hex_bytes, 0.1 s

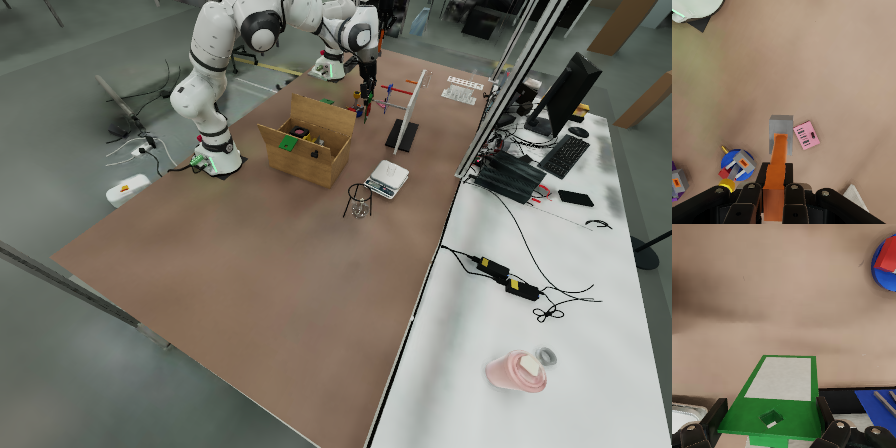R 199 660 1212, 19 98 -8, 37 0 93, 78. L 276 532 1635, 2 100 -9, 99 -1 12, 15. Camera 868, 5 81 59, 100 -7 0

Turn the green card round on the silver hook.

81E8037FA800800800915800800800800800800FFF
